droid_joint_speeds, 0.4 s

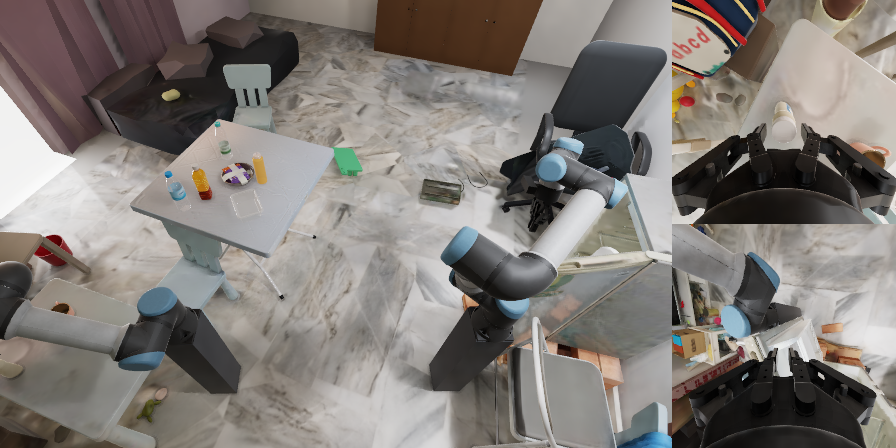R joints -226 -118 108 -63 -100 -120, 211 -688 1099, -33 8 -94, 91 -24 -34, 18. L joints -94 -31 74 -133 -90 -14, -89 1359 622, -1 0 -100, 98 18 -1, 55. Camera -540 0 2066, 62 -1 -79, -1 -100 0

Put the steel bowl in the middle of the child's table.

[0.00, 0.00, 0.00, 0.00, 0.00, 0.00, 0.79, -0.11, -0.49, 0.41, 0.08, 0.00, -0.11, 0.35]
